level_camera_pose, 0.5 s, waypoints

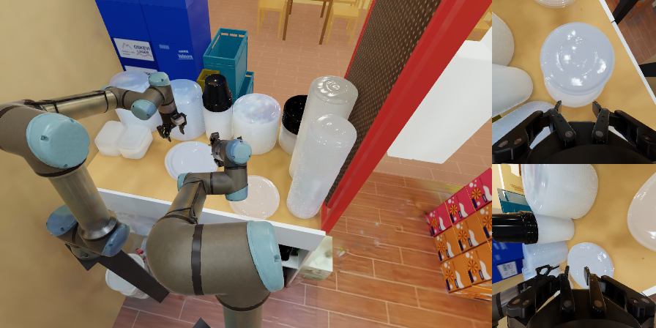R -128 793 688, -38 68 62, 20 72 -67, 35. L -322 867 834, 0 100 0, -69 0 -72, 70. Camera 1011, 1 79 61, 100 -2 0
R468698422462568562520572433035 L419717459500600500431500428070

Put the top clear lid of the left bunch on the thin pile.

R451725428438552559537586464035 L419717459500600500431500427070
